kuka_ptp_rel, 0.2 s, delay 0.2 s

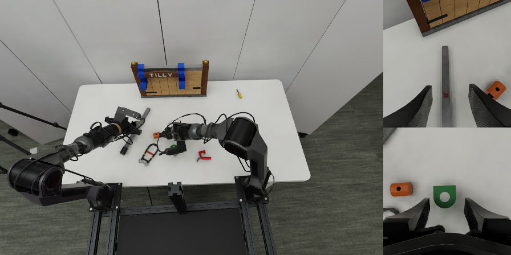R joints 58 110 -61 -41 30 -99, 274 6 70, 46 14 -87, 20 -98 -5, 52. L joints -19 78 -26 29 -3 -21, 304 203 137, 68 -24 -70, -42 -91 -9, 44. Camera -171 -48 936, 47 -2 -88, -5 -100 0

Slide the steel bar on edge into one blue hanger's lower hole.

R: PTP_REL {A1 -4.53, A2 -5.93, A3 4.10, A4 7.76, A5 -1.38, A6 1.95}
R: GRIP(51.8)
L: PTP_REL {A1 1.30, A2 9.72, A3 -11.08, A4 -4.52, A5 14.69, A6 4.67}
L: GRIP(43.0)
